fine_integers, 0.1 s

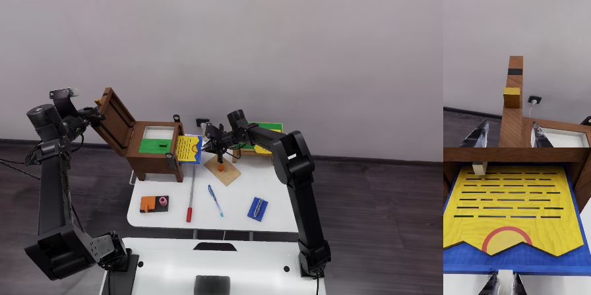R 412 55 133, 0 85 -53, 100 0 -1, 10. L 374 387 394, 94 -7 -34, 0 -98 20, 34. Camera -185 -49 1007, 57 4 -82, 3 -100 -2
41193,5514,13320,-16125,-16058,-8826,1029,37378,38671,39365,24415,1698,16911,3368

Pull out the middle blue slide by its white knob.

40940,1632,12742,-16923,-16693,-8157,304,37378,38671,39354,24417,1700,16906,3424
